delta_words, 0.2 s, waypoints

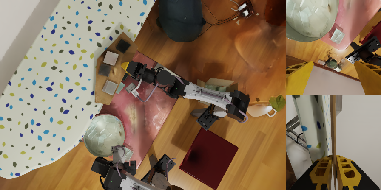R -67 947 217, -92 -4 38, 3 -100 -3, 6. L -94 1138 -222, 2 100 -1, 100 -2 2, 93. Camera 1304, 1 99 10, 100 -1 0

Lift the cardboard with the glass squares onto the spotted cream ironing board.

R right 2 down 30 tipnear 2 tipright 3 open 22 L right 0 tipaway 0 close 1
